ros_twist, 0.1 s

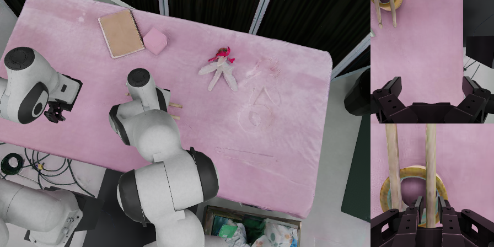R 456 30 72, 0 0 -100, -100 -6 0, 22. L 331 246 301, -2 -2 -100, -100 1 1, 85. Camera 103 -225 1355, 26 8 -96, 29 -96 0

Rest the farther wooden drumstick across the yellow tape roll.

right_twist: {linear: {x: 0.000, y: 0.001, z: 0.027}, angular: {x: 0.00, y: 0.00, z: 0.00}}
right_gripper: {position: 0.029}
left_twist: {linear: {x: 0.000, y: 0.000, z: 0.000}, angular: {x: 0.00, y: 0.00, z: 0.00}}
left_gripper: {position: 0.085}
